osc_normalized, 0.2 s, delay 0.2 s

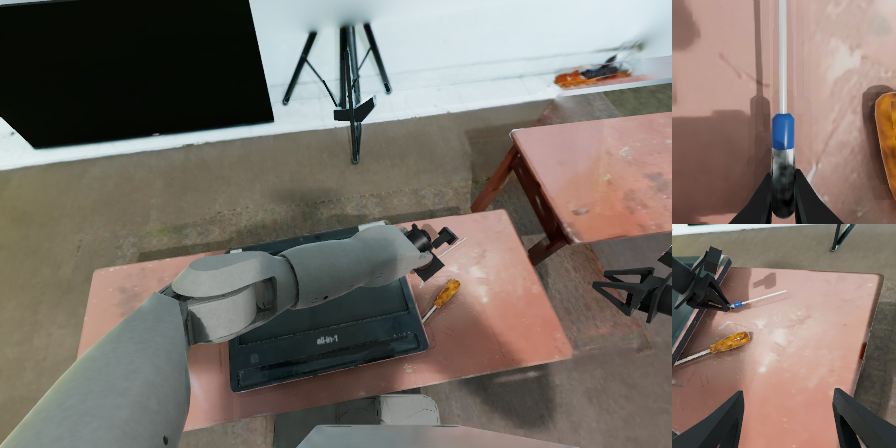R 388 -504 225, 57 58 -58, 50 -81 -32, 55. L 494 -181 37, 13 -35 -93, -83 -55 9, 13. Base. Camera 162 62 899, 47 0 -88, 0 -100 0

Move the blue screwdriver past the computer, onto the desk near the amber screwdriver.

[0.003, 0.005, 0.008, 0.000, 0.000, 0.000, -0.23, 0.082, -0.068, 0.004, 0.022, -0.041, -0.029, 1.00, 0.000, 0.000, 0.000]
